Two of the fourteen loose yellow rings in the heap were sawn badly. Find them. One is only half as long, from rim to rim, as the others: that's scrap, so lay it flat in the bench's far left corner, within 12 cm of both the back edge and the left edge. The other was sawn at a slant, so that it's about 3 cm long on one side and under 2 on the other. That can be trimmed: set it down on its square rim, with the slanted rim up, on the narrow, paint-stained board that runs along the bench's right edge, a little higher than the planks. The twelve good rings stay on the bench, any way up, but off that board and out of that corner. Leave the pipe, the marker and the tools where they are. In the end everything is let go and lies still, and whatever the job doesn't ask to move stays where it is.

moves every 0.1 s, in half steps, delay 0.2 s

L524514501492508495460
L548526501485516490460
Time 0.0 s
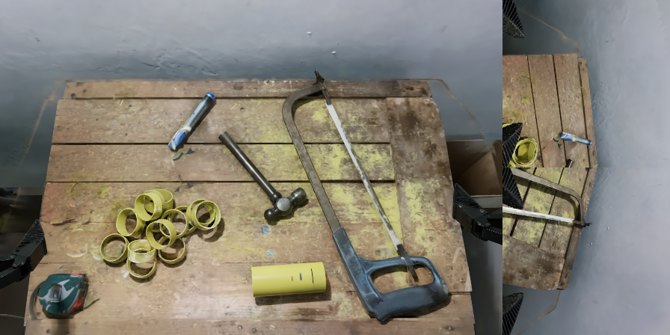C570 R582658309473558577594498534095e581650190 L413660293510559580599503485095e431649174

L572538504479526486460
L582546505476530483460
L586550506474532481460
L588548508474532481469
L586548508474530483482
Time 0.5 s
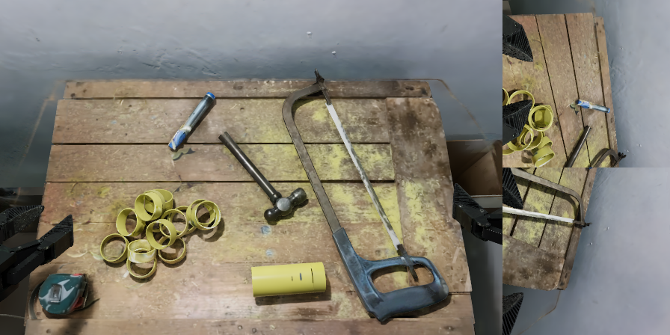C570 R582658309473558577594498534095e581650190 L428669292532569565594487468042e422648181

L586548506474532483493
L568536506481524486500
L546526505487516490500
L524512503492508495500
L506504503
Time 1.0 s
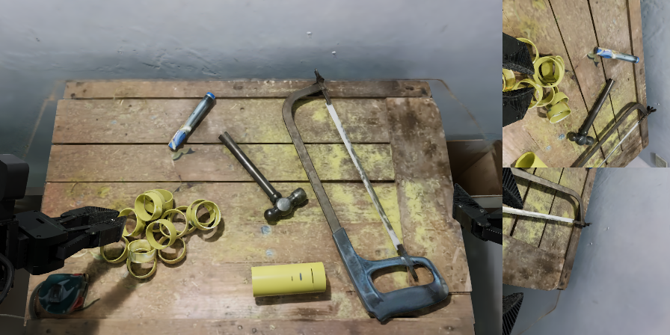C570 R582658309473558577594498534095e581650190 L448680293555573540580466451018e413646196

hold
hold
hold
L509514507
L519524512
L530536518500502498500
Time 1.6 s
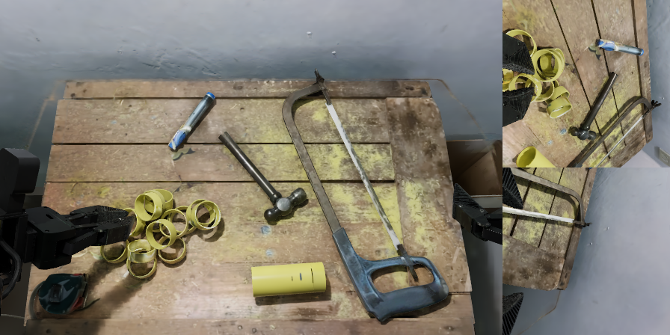C570 R582658309473558577594498534095e581650190 L450681293557573537579464450018e413646198

L536544522
L530540518
L527528513
L515516512
L511512507
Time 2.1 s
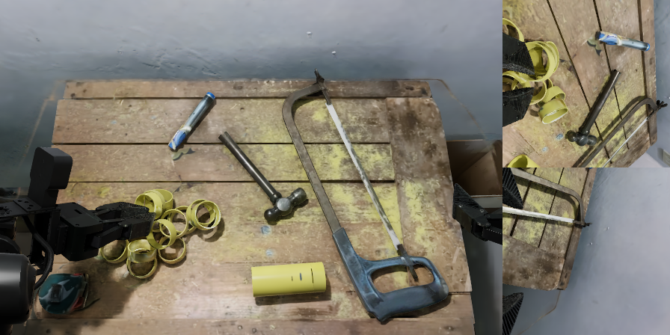C570 R582658309473558577594498534095e581650190 L457690298558573537578463449018e418649200

L504506504500500500482
L502502502500502500482
L500500502500500500489
hold
L500488500
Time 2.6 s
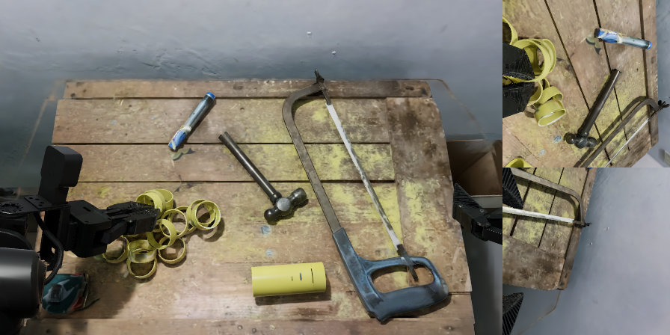C570 R582658309473558577594498534095e581650190 L459692299558573536578463449003e419649201

L500478500
L502458502
L500446504
L499450506
L497460506
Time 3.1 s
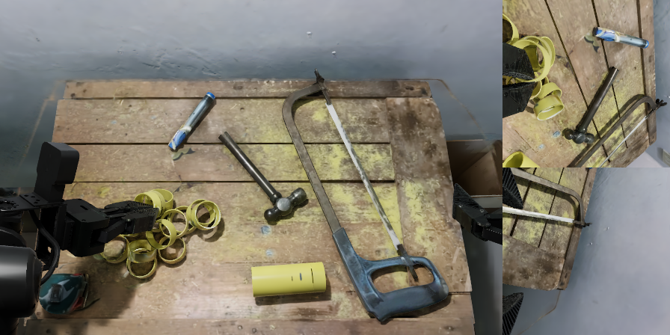C570 R582658309473558577594498534095e581650190 L459688298558573536578462450003e418649203

L500478502
L496492502
L498496502
hold
L496498502
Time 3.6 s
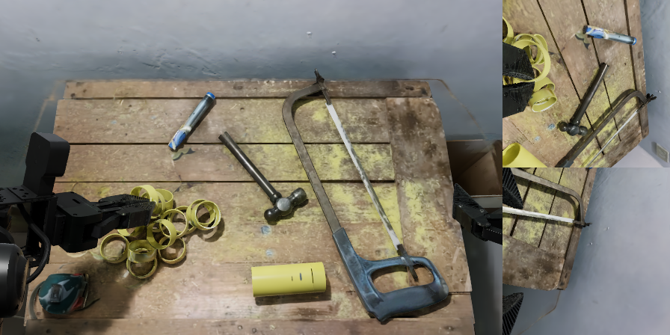C570 R582658309473558577594498534095e581650190 L459681299559572536577463449003e416648205

Le510506499
Le516508500
Le516510500
Le516510500
Le518510500
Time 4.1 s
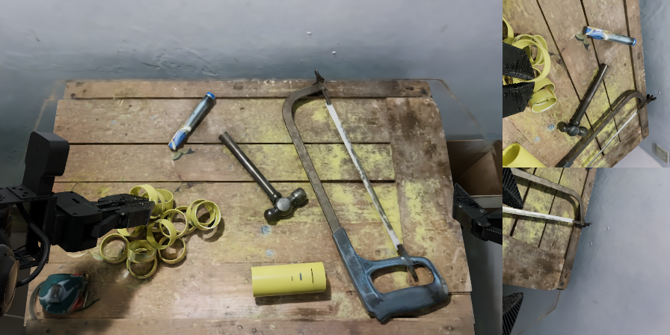C570 R582658309473558577594498534095e581650190 L459681299558572537578463449003e414646205

Le518510498
Le520512498
Le520512498
Le520512498
L477494505495504511498
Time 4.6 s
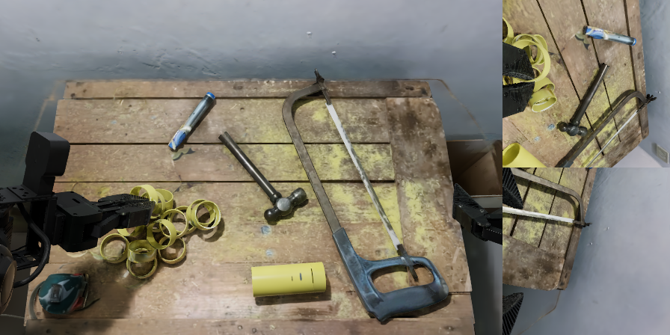C570 R582658309473558577594498534095e581650190 L459681299558572537578463449003e413646205

L456488511489508523498
L419486523483512540498e370360600
L405488525478516550498e386336622
L400514529478516556498e428350623
L408538530480516554498
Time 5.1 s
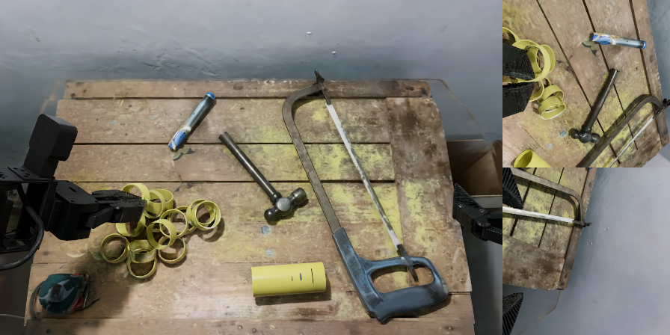C570 R582658309473558577594498534095e581650190 L453681300549583526579470446003e399632216

L440558517479518546498
L448564516481518544498
L458566513484516538498
L467568510484512532498
L481558504490506519498
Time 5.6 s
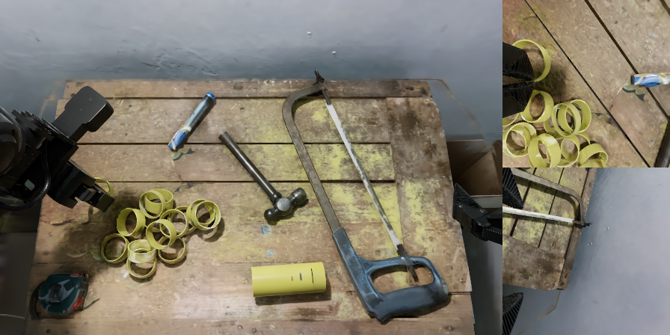C570 R582658309473558577594498534095e581650190 L436692304515599506579492439003e394610241

L498546500497504506498e514492520
L500530500e501486508
L492516499
L496506502500500502516
L500504500500500500516
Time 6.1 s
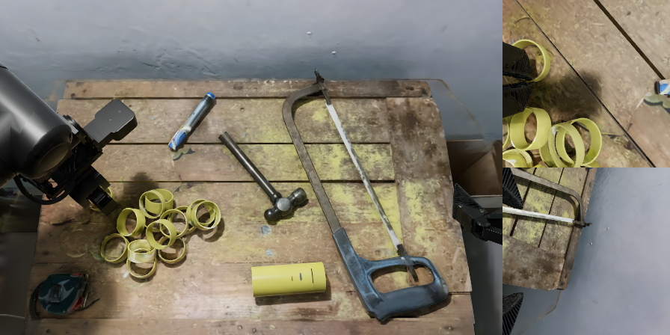C570 R582658309473558577594498534095e581650190 L432705305501600499576498435003e400607249

L502502500500500500513
L502502498500500500505e499488506
Le499488506
L496500502
hold
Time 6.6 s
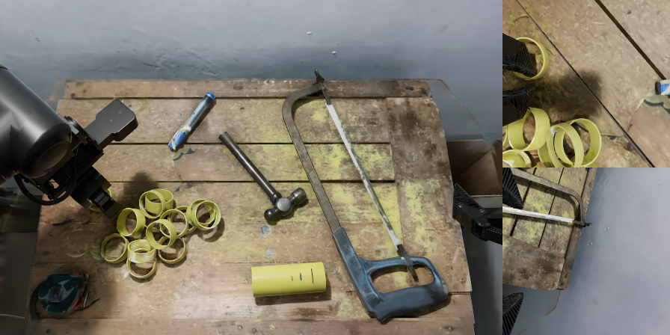C570 R582658309473558577594498534095e581650190 L432706305501600499576498435017e400607250

L502502496
hold
hold
hold
hold
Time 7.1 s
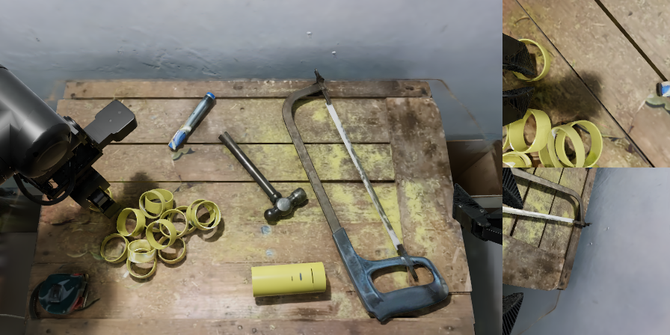C570 R582658309473558577594498534095e581650190 L431706305501600499576499435017e400606250

hold
L500478500
L500456502
L511442505509514505495
L524442503517528508495
L539448494521540510500e479462494
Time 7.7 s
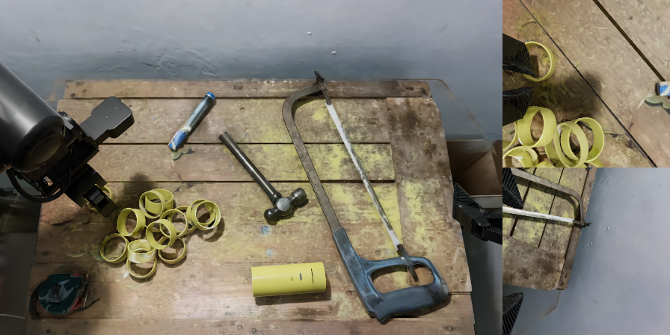C570 R582658309473558577594498534095e581650190 L431701305500600500575500434016e399604250

L539452494524546515500e480458496
L539456492526548517500
L541458495526548515500
L546468489524548515500
L550474488524546515500
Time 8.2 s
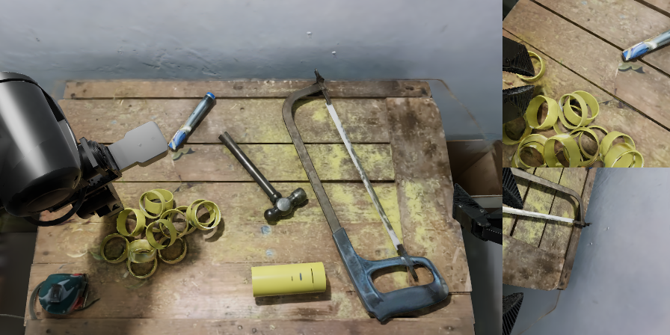C570 R582658309473558577594498534095e581650190 L439689305492598520550521416012e395597248

L554482484524546515500e506474515
L560486485524548515500e514472522
L546490487519538512500
L533494490513528508500
L517498494508514505500
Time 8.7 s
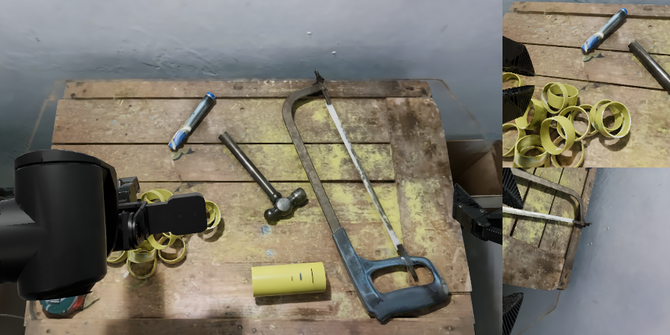C570 R582658309473558577594498534095e581650190 L450683303493589545510546412012e396592250

L509500495
L504502496e505492507
Le504490504
hold
hold
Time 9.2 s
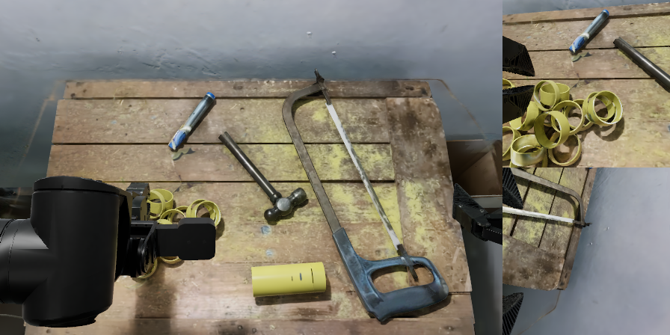C570 R582658309473558577594498534095e581650190 L455683302495586551498551414012e397591252

hold
hold
hold
L499514508
L498528516
L493544523
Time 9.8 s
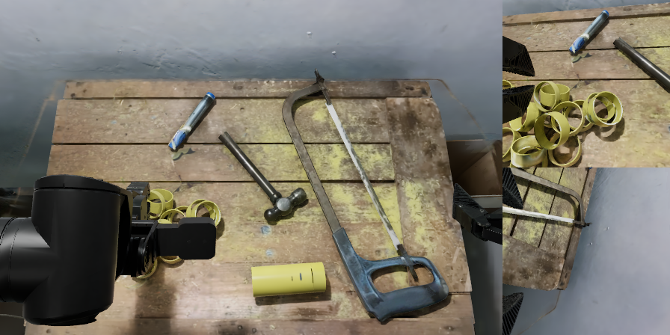C570 R582658309473558577594498534095e581650190 L455683302496586551498551414012e398591253

L495552528e516496516
L494546521e514494516
L492532519
L494520513
L495514508
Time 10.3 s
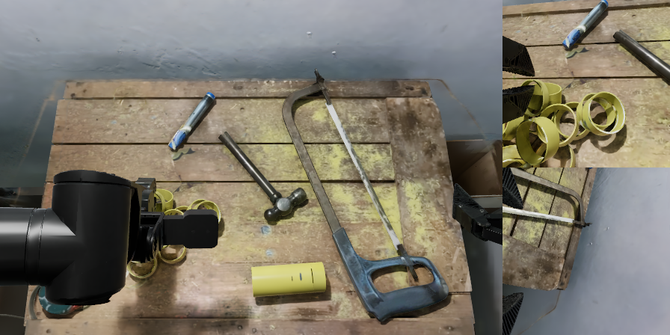C570 R582658309473558577594498534095e581650190 L455692307496586551498551414012e400591255

L498510504498500500487
L498506500498500500487
L498502500500500500493
hold
L498490500
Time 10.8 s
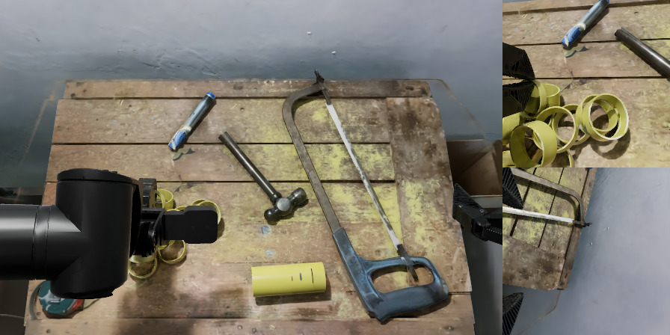C570 R582658309473558577594498534095e581650190 L454695309496586551498551414002e401591256

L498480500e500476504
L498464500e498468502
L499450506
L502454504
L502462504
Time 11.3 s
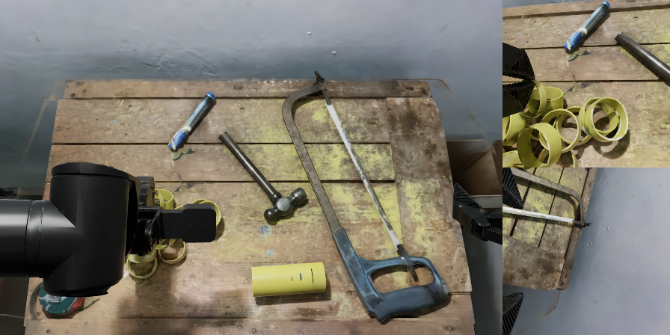C570 R582658309473558577594498534095e581650190 L454691309496586551497551414001e401587256

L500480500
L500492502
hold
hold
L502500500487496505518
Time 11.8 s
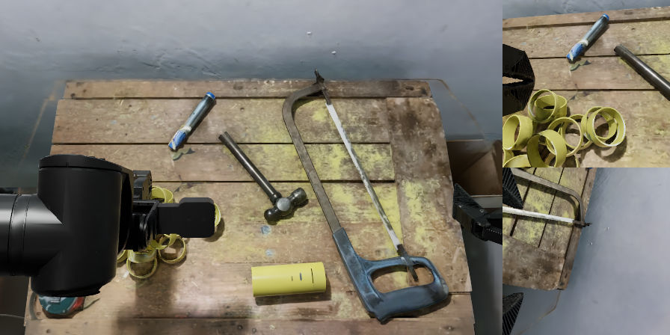C570 R582658309473558577594498534095e581650190 L454685309496586551497551414000e400584256

L504502500475492509518
L511496513466490512515
L509498513460488514506
L506506521473490511500
L500520522483494508500
L490538513489496505500e536500518
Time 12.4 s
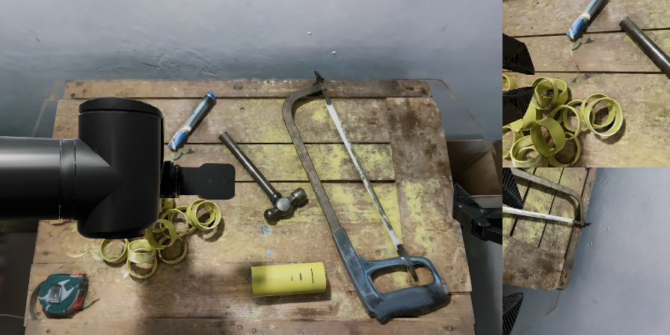C570 R582658309473558577594498534095e581650190 L456687308485596525501525403017e412578265

L488544513e521512510
L485540508
L491536505
L494526503
L496518502
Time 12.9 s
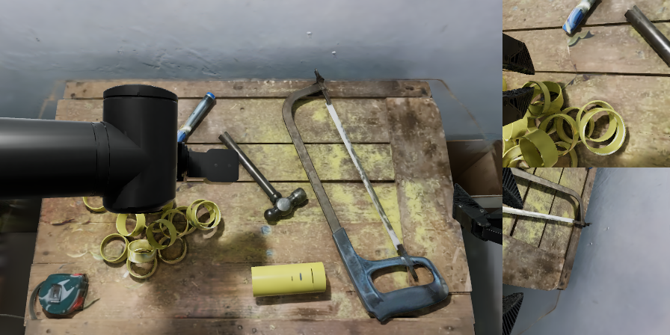C570 R582658309473558577594498534095e581650190 L454695312482597518503519402017e419579269

L498510502500500500483
L500504502502500500483
L500502500502500500489
hold
L501490492
